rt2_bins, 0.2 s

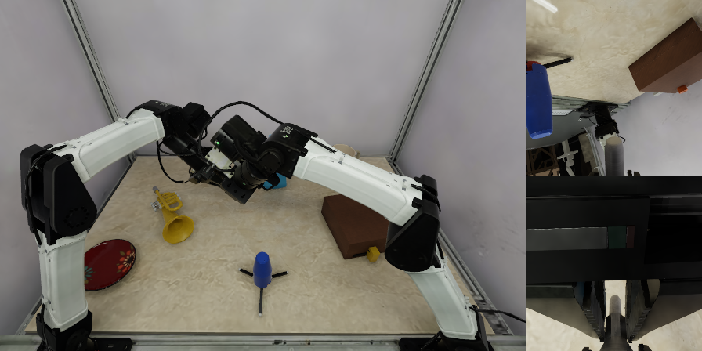R 297 75 240, 55 36 -75, 79 -52 32, 26. L 316 91 221, -18 -70 -69, 79 -52 32, 12. Camera -170 7 659, 77 0 -64, 0 -100 0

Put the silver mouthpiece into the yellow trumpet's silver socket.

0 129 129 129 129 127 128 255 127 127 128 128 129 128 164
